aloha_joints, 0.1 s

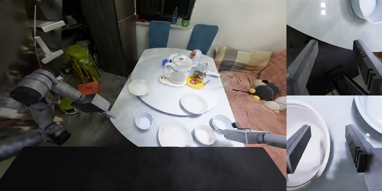R joints 76 -51 -53 -129 67 97 7, 348 -423 70, 48 26 -84, 9 -96 -25, 36. L joints -122 -83 126 -137 -58 123 -69, 389 171 151, 2 -47 -88, -23 -86 45, 36. Torso joints 533. Base. Head 0 50. Camera 144 0 622, 64 0 -77, 0 -100 0
[-2.131, -1.456, 2.198, -2.389, -1.015, 2.145, -1.204, 0.39, 1.332, -0.889, -0.925, -2.245, 1.171, 1.693, 0.114, 0.39, 0.533, 0.000, 0.000, 0.000, 0.000, 0.872]

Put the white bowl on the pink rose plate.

[-2.131, -1.456, 2.198, -2.389, -1.015, 2.145, -1.204, 0.39, 1.275, -0.958, -0.945, -2.236, 1.113, 1.643, 0.054, 0.39, 0.533, 0.000, 0.000, -0.001, 0.000, 0.870]
